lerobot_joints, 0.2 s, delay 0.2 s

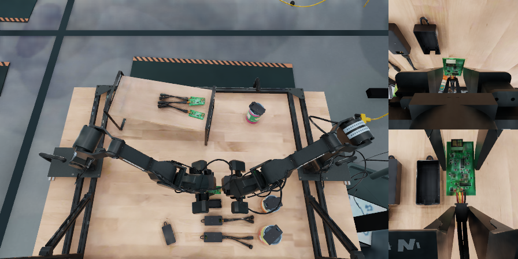R joints 22 96 52 -19 12 18, -107 -100 70, 1 49 -87, 100 0 2, 12. L joints -14 116 72 -5 -11 -14, -107 -41 69, 1 -67 -74, 100 3 -1, 29. Camera -301 31 1027, 42 0 -91, 1 -100 1
{"right_j1.pos": 22.2, "right_j2.pos": 95.8, "right_j3.pos": 52.1, "right_j4.pos": -19.4, "right_j5.pos": 11.5, "right_j6.pos": 18.5, "right_grip.pos": 15, "left_j1.pos": -14.3, "left_j2.pos": 116.5, "left_j3.pos": 72.4, "left_j4.pos": -4.9, "left_j5.pos": -11.3, "left_j6.pos": -13.5, "left_grip.pos": 37}

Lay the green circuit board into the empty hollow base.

{"right_j1.pos": 22.2, "right_j2.pos": 95.8, "right_j3.pos": 52.0, "right_j4.pos": -19.4, "right_j5.pos": 11.5, "right_j6.pos": 18.6, "right_grip.pos": 0, "left_j1.pos": -14.3, "left_j2.pos": 116.5, "left_j3.pos": 72.3, "left_j4.pos": -4.8, "left_j5.pos": -11.3, "left_j6.pos": -13.5, "left_grip.pos": 61}
